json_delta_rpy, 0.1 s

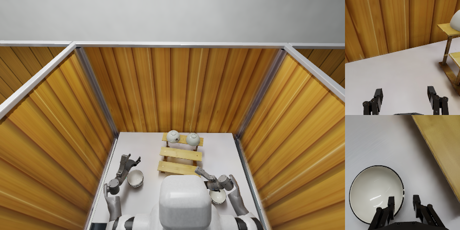R 301 -96 98, 19 65 -73, 86 -47 -20, 30. L 471 329 189, 93 -26 -26, -28 -96 0, 72. Camera -94 50 1219, 69 0 -72, 1 -100 0

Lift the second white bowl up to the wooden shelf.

{"right": {"position": {"x": 0.2, "y": 3.8, "z": -4.8}, "grip": 0.35}}
